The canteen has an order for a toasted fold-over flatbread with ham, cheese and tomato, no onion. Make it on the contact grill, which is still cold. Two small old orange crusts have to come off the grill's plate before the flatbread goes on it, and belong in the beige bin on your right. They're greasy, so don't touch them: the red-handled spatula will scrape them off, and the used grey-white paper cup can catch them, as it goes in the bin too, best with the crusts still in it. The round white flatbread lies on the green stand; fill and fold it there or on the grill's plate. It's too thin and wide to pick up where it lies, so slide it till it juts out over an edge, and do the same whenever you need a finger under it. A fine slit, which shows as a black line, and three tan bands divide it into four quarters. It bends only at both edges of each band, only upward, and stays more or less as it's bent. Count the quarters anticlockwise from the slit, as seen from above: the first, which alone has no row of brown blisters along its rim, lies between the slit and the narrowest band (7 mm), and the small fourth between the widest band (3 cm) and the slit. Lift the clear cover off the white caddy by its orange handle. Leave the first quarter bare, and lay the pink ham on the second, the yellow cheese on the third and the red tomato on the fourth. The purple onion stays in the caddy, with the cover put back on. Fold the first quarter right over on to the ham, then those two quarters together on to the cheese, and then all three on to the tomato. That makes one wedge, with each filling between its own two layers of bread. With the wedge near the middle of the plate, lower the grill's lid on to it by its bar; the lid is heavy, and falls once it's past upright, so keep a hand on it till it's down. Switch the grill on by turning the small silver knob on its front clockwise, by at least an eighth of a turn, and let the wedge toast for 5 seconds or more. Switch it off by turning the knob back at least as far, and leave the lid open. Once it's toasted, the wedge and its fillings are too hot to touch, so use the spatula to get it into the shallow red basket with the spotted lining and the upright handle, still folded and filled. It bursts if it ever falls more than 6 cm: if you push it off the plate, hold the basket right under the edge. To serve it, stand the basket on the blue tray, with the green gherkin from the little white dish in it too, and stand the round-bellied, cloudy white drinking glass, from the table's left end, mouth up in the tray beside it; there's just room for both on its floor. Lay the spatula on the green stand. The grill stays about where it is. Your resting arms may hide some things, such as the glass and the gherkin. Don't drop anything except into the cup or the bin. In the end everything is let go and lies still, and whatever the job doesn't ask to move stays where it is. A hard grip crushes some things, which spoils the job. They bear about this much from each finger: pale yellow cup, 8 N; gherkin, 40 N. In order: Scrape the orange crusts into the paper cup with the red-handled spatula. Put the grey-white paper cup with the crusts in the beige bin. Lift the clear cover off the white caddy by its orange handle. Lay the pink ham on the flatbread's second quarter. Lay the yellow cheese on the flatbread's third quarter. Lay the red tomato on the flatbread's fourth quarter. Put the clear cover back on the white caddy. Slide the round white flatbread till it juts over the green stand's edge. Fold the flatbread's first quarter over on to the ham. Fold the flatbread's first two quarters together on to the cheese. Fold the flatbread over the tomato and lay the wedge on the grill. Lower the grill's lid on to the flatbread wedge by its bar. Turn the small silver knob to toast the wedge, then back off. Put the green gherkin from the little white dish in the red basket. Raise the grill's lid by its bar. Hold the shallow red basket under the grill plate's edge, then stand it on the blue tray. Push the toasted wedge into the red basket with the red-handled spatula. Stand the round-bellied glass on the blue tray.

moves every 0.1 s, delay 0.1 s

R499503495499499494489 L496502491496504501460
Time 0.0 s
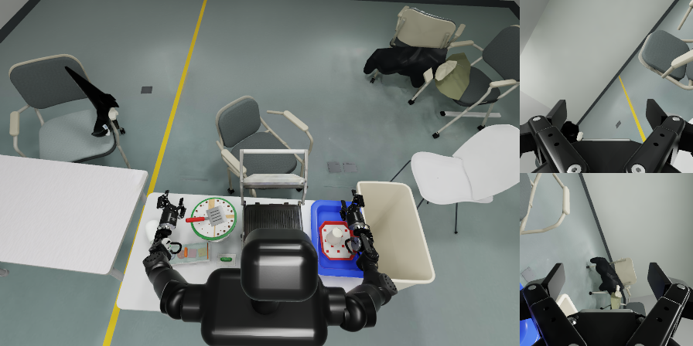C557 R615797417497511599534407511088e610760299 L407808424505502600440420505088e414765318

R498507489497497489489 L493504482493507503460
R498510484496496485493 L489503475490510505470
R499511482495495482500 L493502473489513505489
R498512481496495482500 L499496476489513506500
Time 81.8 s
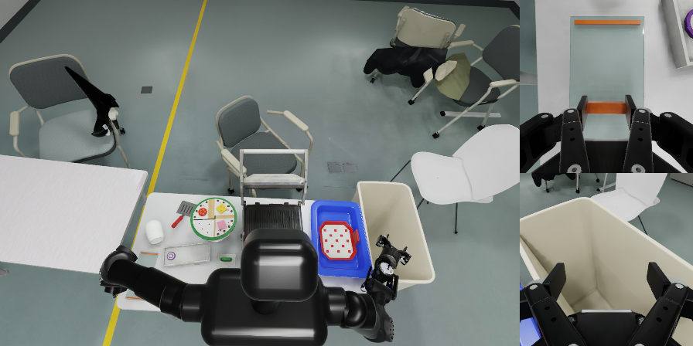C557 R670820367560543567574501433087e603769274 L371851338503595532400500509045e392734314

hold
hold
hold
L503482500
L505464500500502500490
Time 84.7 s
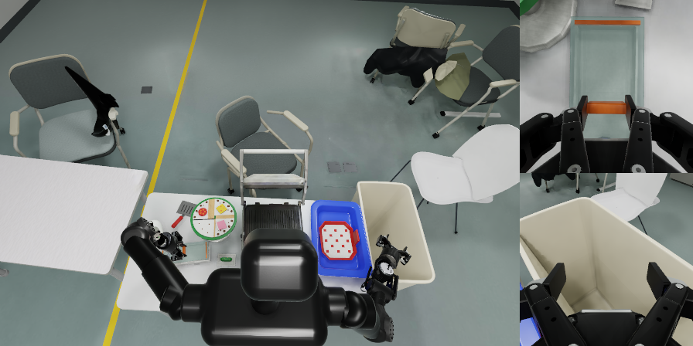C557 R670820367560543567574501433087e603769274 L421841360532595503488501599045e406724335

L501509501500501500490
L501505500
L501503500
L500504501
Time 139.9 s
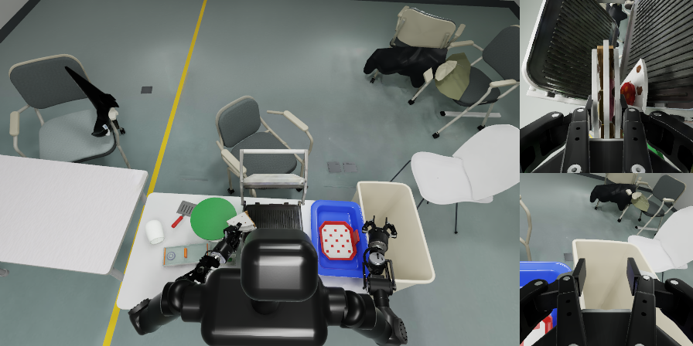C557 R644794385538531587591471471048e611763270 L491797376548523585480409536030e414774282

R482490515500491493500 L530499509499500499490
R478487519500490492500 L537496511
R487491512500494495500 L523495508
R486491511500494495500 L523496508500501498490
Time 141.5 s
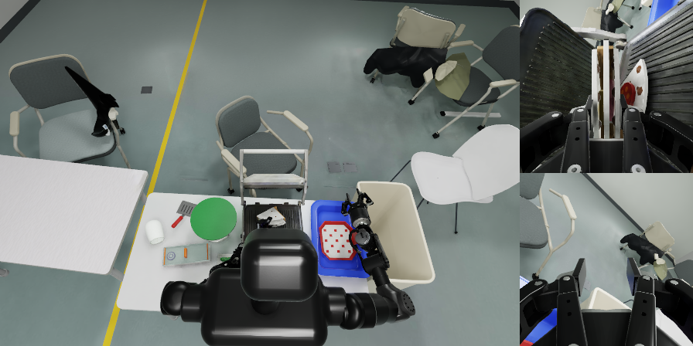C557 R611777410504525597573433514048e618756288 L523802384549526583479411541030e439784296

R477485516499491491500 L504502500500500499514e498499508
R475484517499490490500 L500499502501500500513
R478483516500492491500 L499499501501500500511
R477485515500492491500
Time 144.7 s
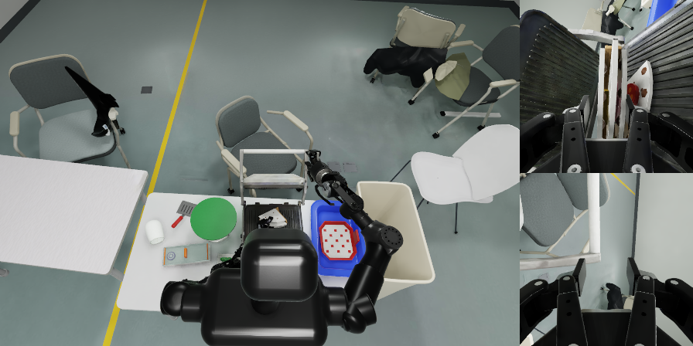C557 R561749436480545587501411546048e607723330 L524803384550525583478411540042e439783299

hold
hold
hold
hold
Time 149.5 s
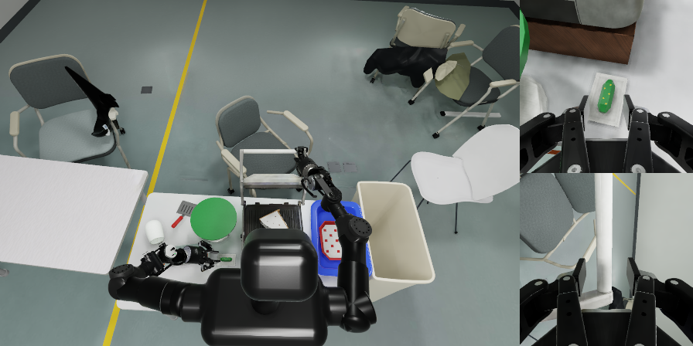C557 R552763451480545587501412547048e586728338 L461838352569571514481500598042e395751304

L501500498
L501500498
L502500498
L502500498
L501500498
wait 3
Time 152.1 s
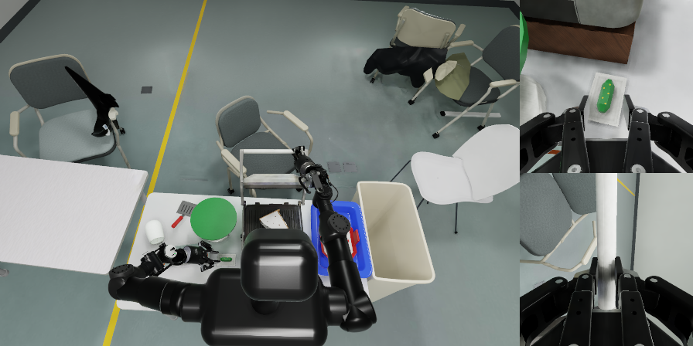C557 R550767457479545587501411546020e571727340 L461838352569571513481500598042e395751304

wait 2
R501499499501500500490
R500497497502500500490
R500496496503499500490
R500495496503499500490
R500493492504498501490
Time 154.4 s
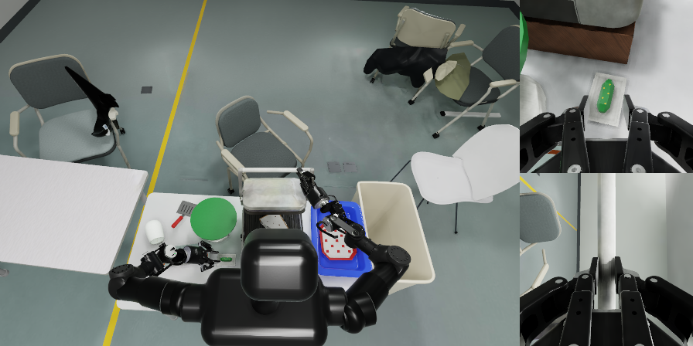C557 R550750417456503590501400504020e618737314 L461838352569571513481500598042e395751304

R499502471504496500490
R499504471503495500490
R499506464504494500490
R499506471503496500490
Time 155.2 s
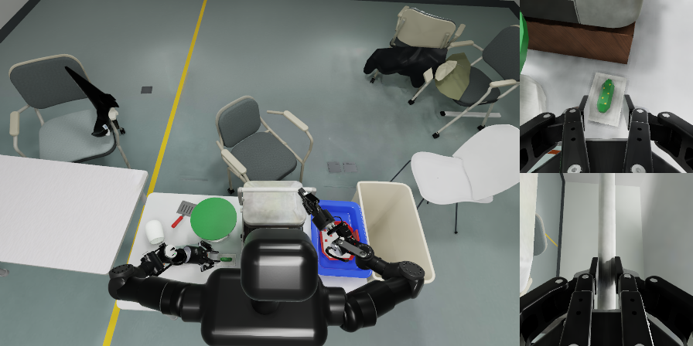C557 R550753394445491583501400490020e625737300 L461838352569571513481500598042e395751304

R499517467499498500490e506506479
R499516472e505507480
R499517475497499500490
R499519476497499500490
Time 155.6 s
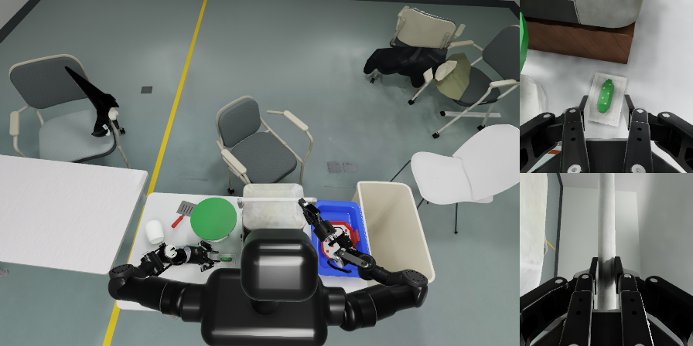C557 R550757384444490582501401488020e627739295 L461838352569571513481500598042e395751304

R499517480497499500490
R499516483496499499490
R500516484496499499490e500508484
R500516486497500500490e499510483
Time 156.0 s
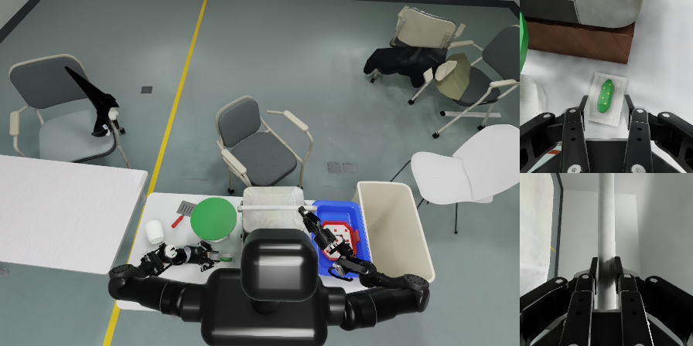C557 R549761378442490581501401488020e627740291 L461838352569571513481500598042e395751304

R500513490497501500490
R500511493496500500490
R500512493496500499490
R500513492496500499490e499507488
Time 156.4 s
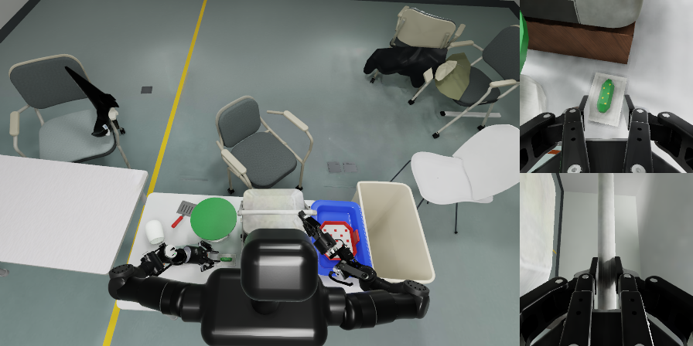C557 R549763375442490581502401489020e627742287 L461838352569571513481500598042e395751304

R500512493496500499490e498508486
R500512494496501500490
R500511494496501500490
R500510496496501499540
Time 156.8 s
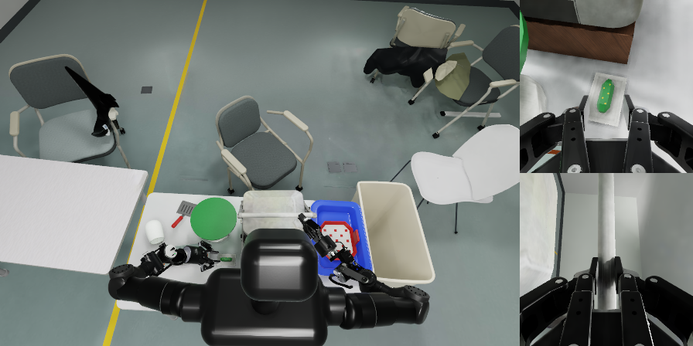C557 R549764373442490581502401489020e627744284 L461838352569571513481500598042e395751304

R500509497496501499540
R500502498499501500532
R498495499501500501512
R498496498
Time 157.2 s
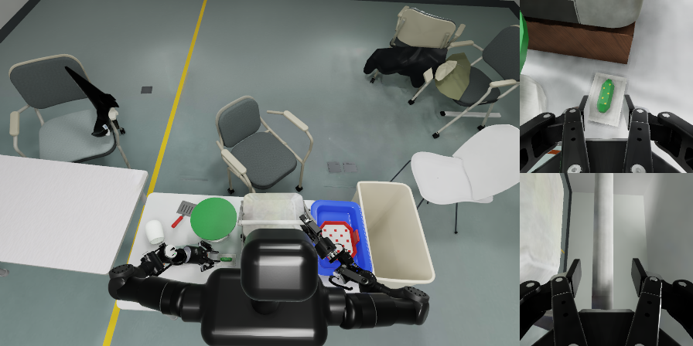C557 R550768373442494581500400493058e627744284 L461838352569571513481500598042e395751304

R498495498
R499497499
hold
hold
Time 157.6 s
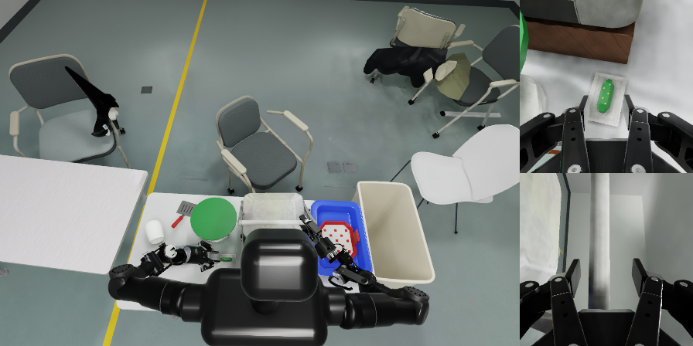C557 R549767372442494581501400493059e627743282 L461838352569571513481500598042e395751304

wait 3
R508504488
R516508476499500499500
R515511478498500498500
R503514478497497492489e505490483
R494519473495494487489e505488485
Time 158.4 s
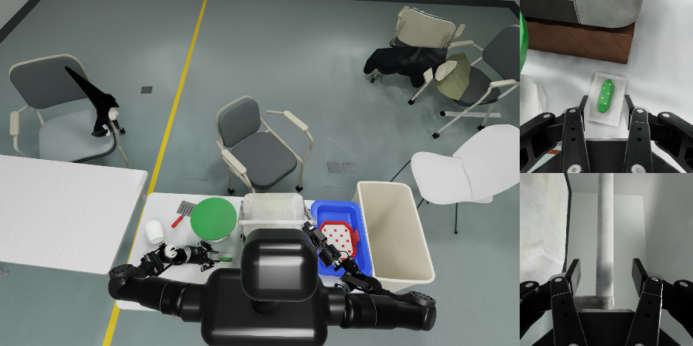C557 R553770364440497580496400493055e629739278 L461838352569571513481500598042e395751304

R496515480495496491493
R494518485496496490500
R489526483495494486500
R490531487495494485500
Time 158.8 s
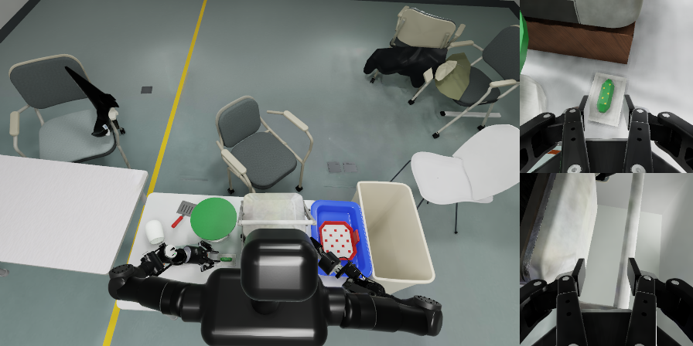C557 R549779355435515575478402501049e630736276 L461838352569571513481500598042e395751304

R493533492496495486500
R496525496497497490500
R496525496497498491500
R495531494496497488500
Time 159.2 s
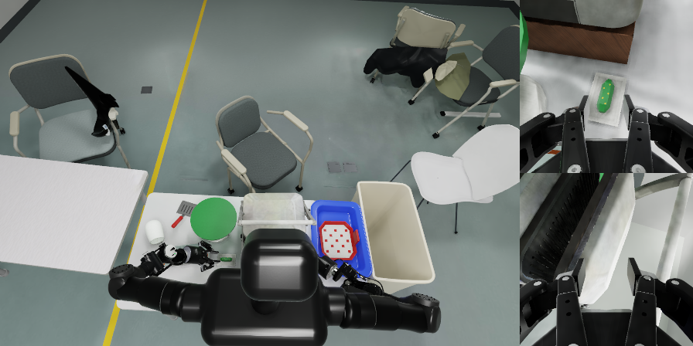C557 R547792352435530570461408504049e630737278 L461838352569571513481500598042e395751304

R495527495496497490500
R495525492496497490500
R494530486495497487500
R494521489497498491500
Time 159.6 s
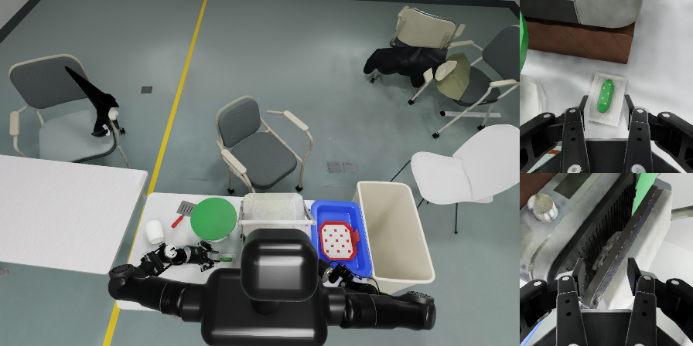C557 R546805348440547564445417509049e628741280 L461838352569571513481500598042e395751304

R493519489497497490500
R495523487496497487500
R494515490497498491500
R495513494498499492500
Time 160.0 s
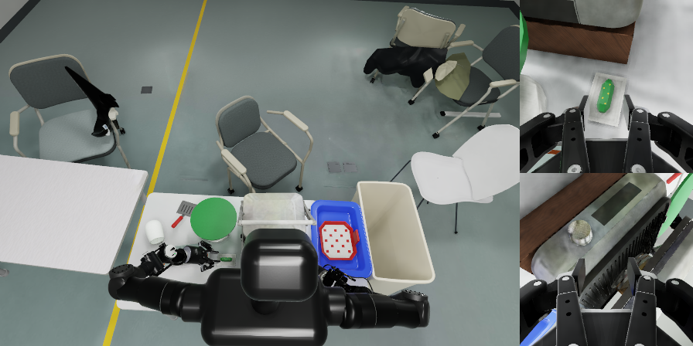C557 R545813343446559560432427511049e627744282 L461838352569571513481500598042e395751304

R495515495498499491500
R494513496498499493500
R495510497498499495500
R497507498499499496500
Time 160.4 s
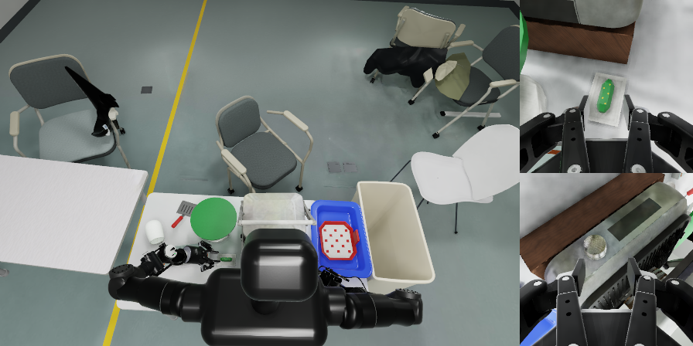C557 R544818341452567557424436513049e624748283 L461838352569571513481500598042e395751304

R498506499499499496500
R498507500499500496500
R497507500499500496500
R497507499499499497500
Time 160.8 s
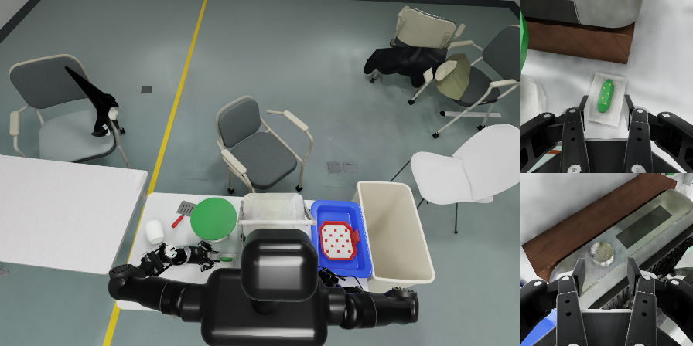C557 R543821341457571556421441514049e623750285 L461838352569571513481500598042e395751304

R497507500499499497500
R499505500499500497500
R498501500
hold
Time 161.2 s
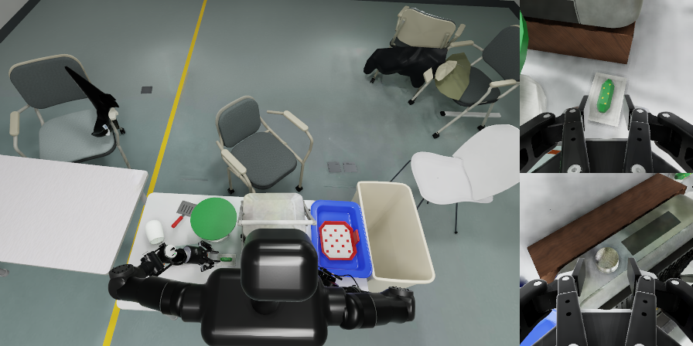C557 R543823341459573555419443514049e622752286 L461838352569571513481500598042e395751304

hold
hold
hold
hold
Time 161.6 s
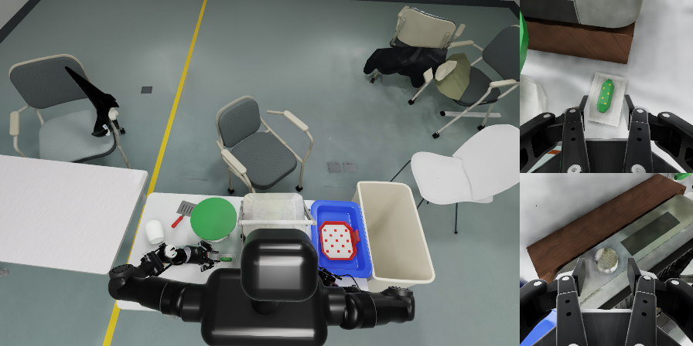C557 R543823341459573555419443514049e621752286 L461838352569571513481500598042e395751304

hold
R497504503
R495508506
R495508506
R496504504
R497503503
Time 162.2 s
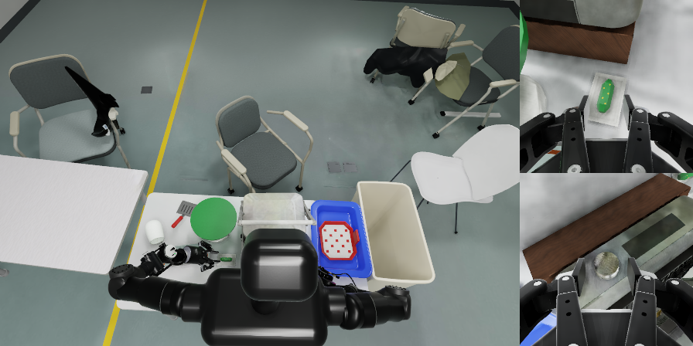C557 R541826343459573555419444514049e619754287 L461838352569571513481500598042e395751304

R497505504
R497505505
R496505505
R496505505
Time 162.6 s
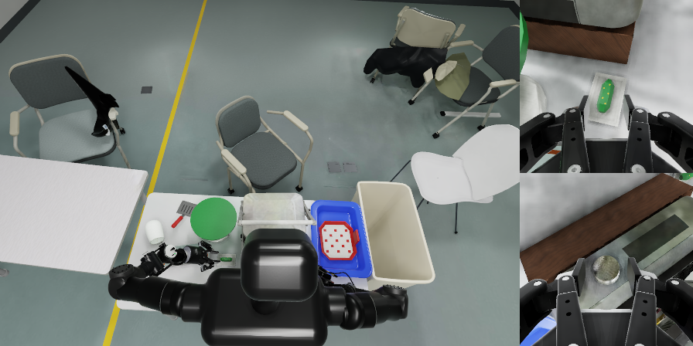C557 R540828344459573555418444514049e618756288 L461838352569571513481500598042e395751304

R497503503
R499500501501500500460
R500499500501500500460
R500500500500500500465
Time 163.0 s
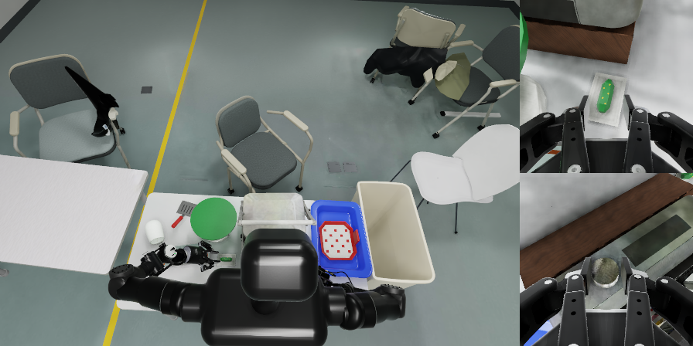C557 R540829345459573555418444513030e617757289 L461838352569571513481500598042e395751304

R499499500500500501470
R499499500500500501470
R499500500500500501470
hold
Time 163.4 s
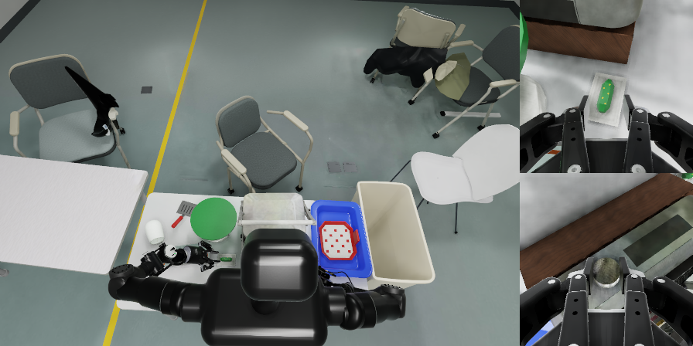C557 R540829345459573555418444513030e617757288 L461838352569571513481500598042e395751304

hold
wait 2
R499499500500501506490
R499499500500502511490
R499499500499503515490
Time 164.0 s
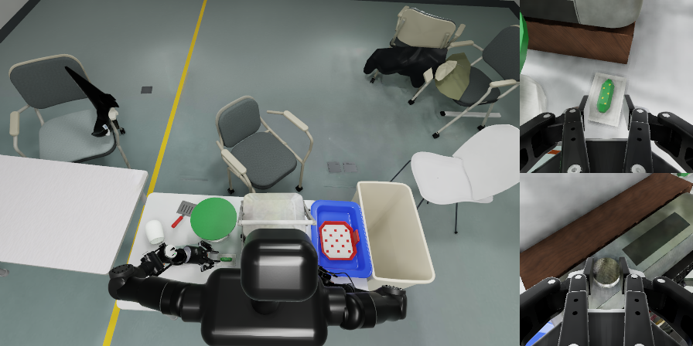C557 R540829345454569556424437515030e618756286 L461838352569571513481500598042e395751304

R499499500499504517490
R499499500500504518490
R499499500500504518490
R499499500500504518490
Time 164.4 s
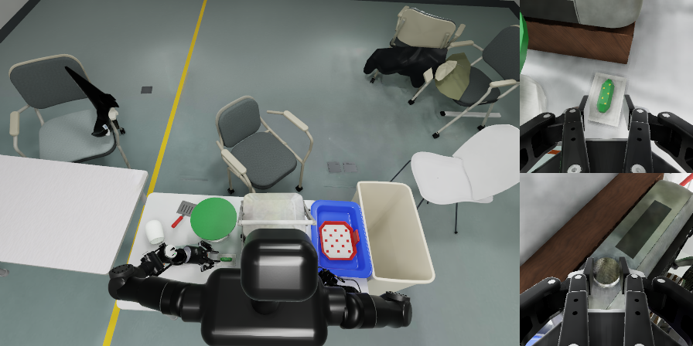C557 R539828345441555559444420519030e619756281 L461838352569571513481500598042e395751304

R499499500499504518490
R499499500499504518490
R499499500500504518490
R499499500500505518490
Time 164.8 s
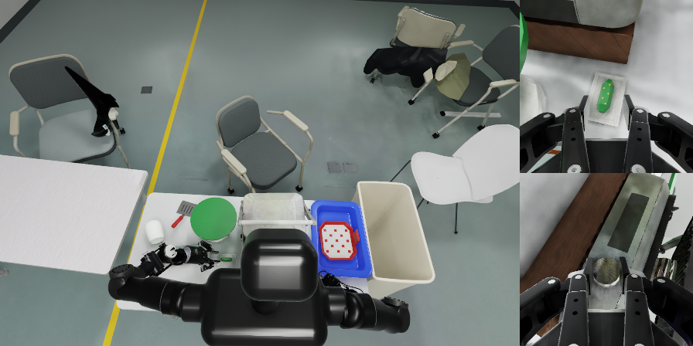C557 R539828345432538563468408522030e616759278 L461838352569571513481500598042e395751304

R499499500499505518490
R499499500499504515490
R499500500499503512490
R499500500500501506490e491508492
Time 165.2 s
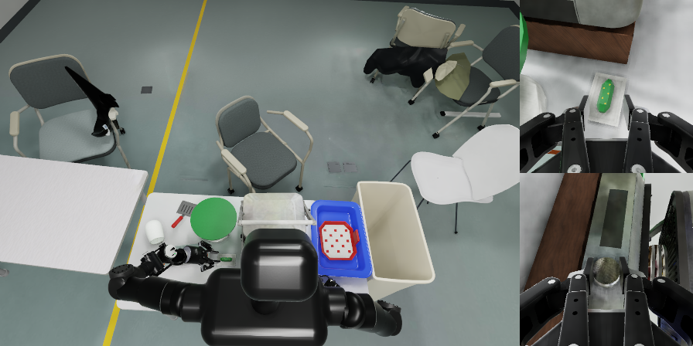C557 R539828345429523567490403523030e611763276 L461838352569571513481500598042e395751304

Re495504493
hold
hold
hold
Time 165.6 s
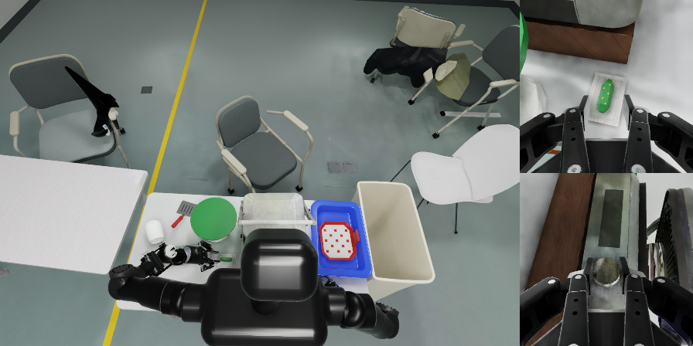C557 R539828345429522567491403523030e610765275 L461838352569571513481500598042e396752304

L505507501
L510514502
L513516504
L513515505e510509514
L512514505e510506516
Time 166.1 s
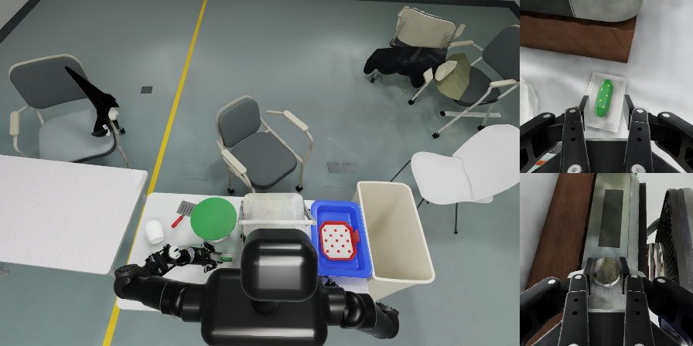C557 R539828345429522567491403523030e610765275 L466845351569571512481502598042e399756306

L509510509
L508508507
L505505503
L504504503
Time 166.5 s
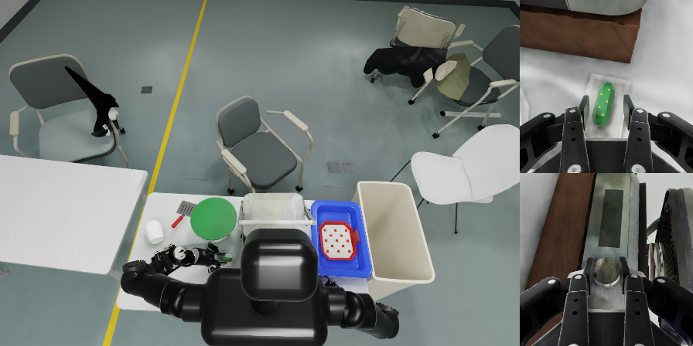C557 R539828345429522567491403523030e610765275 L469848353570571513481501598042e402758310

L503505503e504500509
L503505502e504499511
L503503507501500500500
L503503506
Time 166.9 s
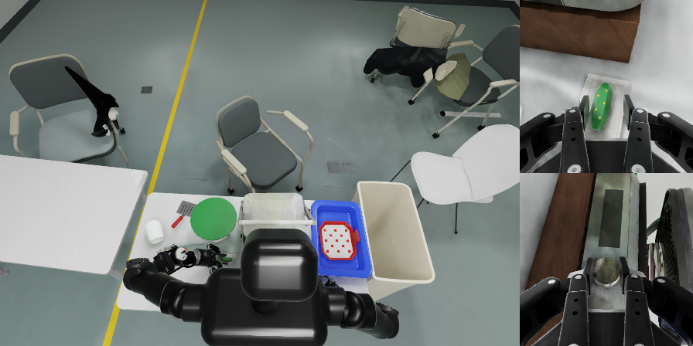C557 R539828345429522567491403523030e610765275 L470850353569571513481501598042e403758312

L504504502
L503504501
L501502501500501500495
L500501500500501500495
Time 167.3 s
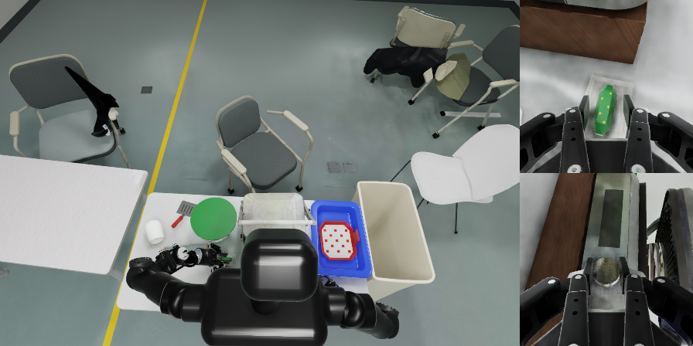C557 R539828345429522567491403523030e610765275 L471851354570571513481501598040e404759313

L500500500500500500490
L500500500500500500490
L500500500500500500490
L500500500500500500490
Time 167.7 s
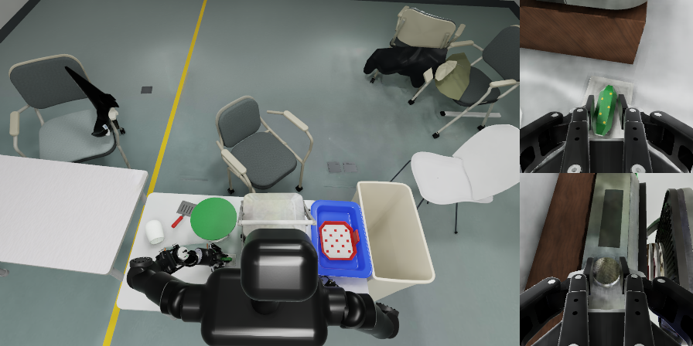C557 R539828345429522567491403523030e610765275 L471851354570570512482501598027e405760313

L500500500500500500490
L500500500500500500490
L500500500500500500495
L500500500500500500495
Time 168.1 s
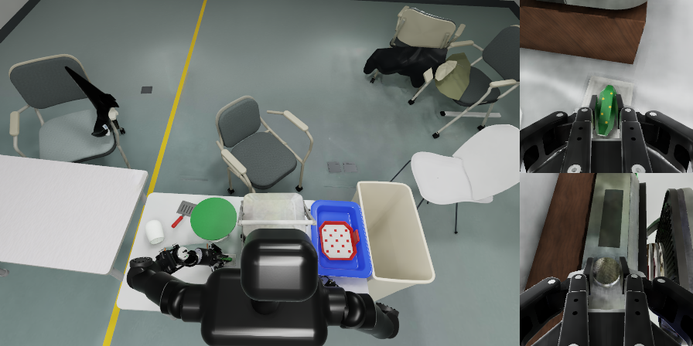C557 R539828345429522567491403523030e610765275 L471851354570570512482501598023e404759313

L500500500500500500495
L500500500500500500505
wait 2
L500485497
L500469494
L496456496
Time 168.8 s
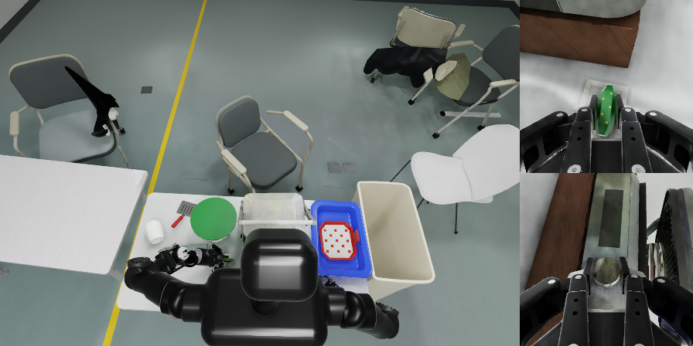C557 R539828345429522567491403523030e610765275 L472846352570570511482502598023e401755311

L494451497
L494450497
L494450496
L494450501501498501500e485460493
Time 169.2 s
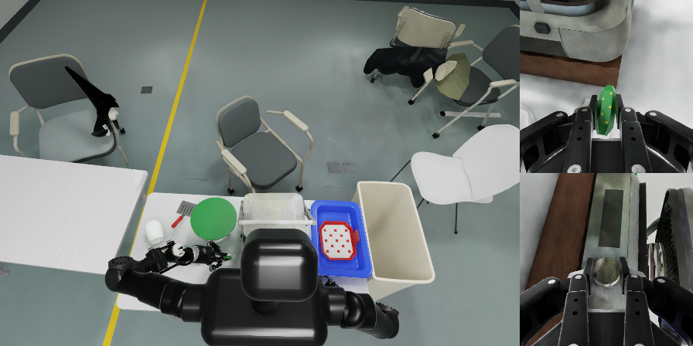C557 R539828345429522567491403523030e610765275 L472825349570570511482502598023e393742308

L494450506501496500500e488461493
L494451519503493499500
L494455527503490499500
L495464527502490498500
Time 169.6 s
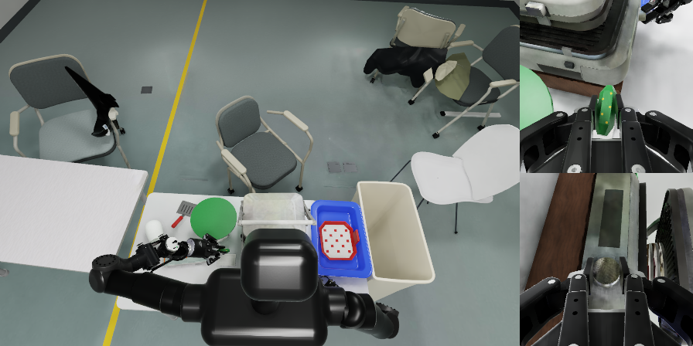C557 R539828345429522567491403523030e610765275 L470806354570569518473502596023e389730305

L496470525502492498500
L497484515502495499500
L499494506
hold
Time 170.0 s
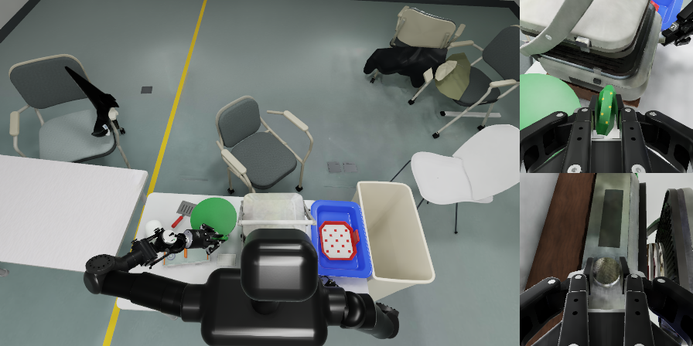C557 R539828345429522567491403523030e610765275 L470798360570567525466501594023e388726304

hold
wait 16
R499501500500499495490
R499501500500498489490
R500501500500496484490
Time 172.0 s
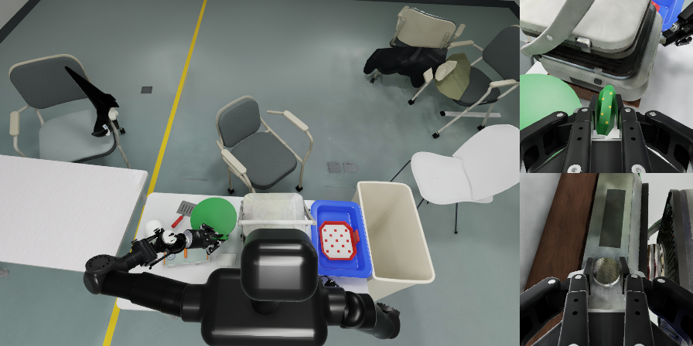C557 R539828345430527566484404522030e612763275 L470798361570567525466501594023e388726304

R500501500500495482490
R500501500500495482490e510490502
R500501500500496482490e508492503
R500501500501496481490
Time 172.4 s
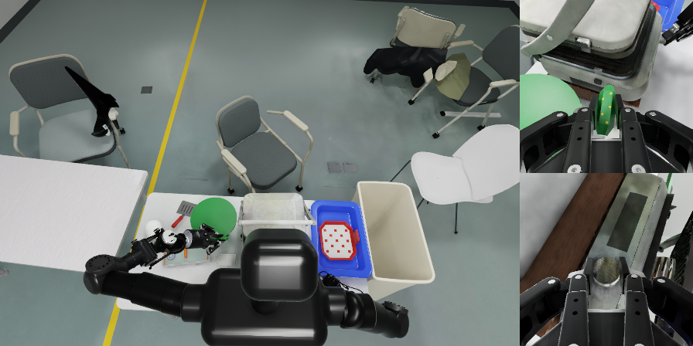C557 R539828345436546561457412521030e616759276 L470798361570567525466501594023e388726304

R500501500501495481490
R500501500500495482490
R500501500500495482490
R500500500500495482490
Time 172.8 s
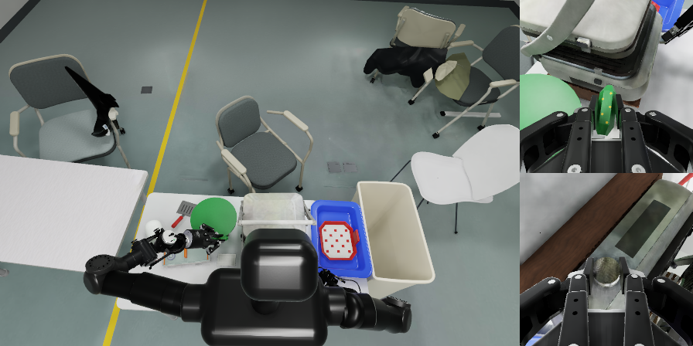C557 R540828345447562557433427517030e618757280 L470798361570567525466501594023e388726304

R500500500501496481490
R499500500501497485490
R499500499500497489490
R499500500500498494518
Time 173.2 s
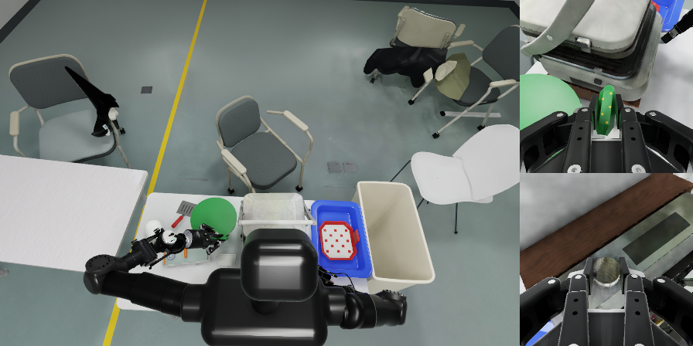C557 R540828345459573555418445513030e617758284 L470798361570567525466501594023e388726304

R499500500500499498518
R499500500500500500516
hold
hold
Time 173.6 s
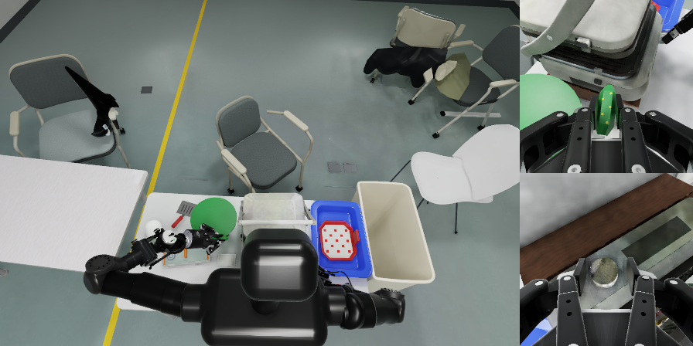C557 R539828345460573555417445512047e617757285 L470798361570567525466501594023e388726304

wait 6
R506485493500500502500
R512470487501501504500
R513467492502502510500
R508470498503502516500
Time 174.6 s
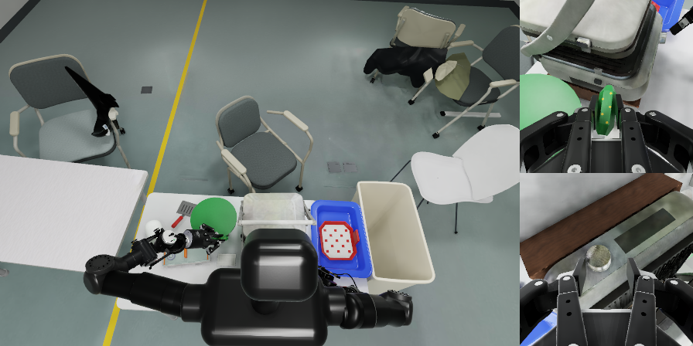C557 R541818342454568557423438512047e621752282 L470798361570567525466501594023e388726304

R510472505504503517500
R510473509504504516500
R511473515505505516500
R511472517505505516500
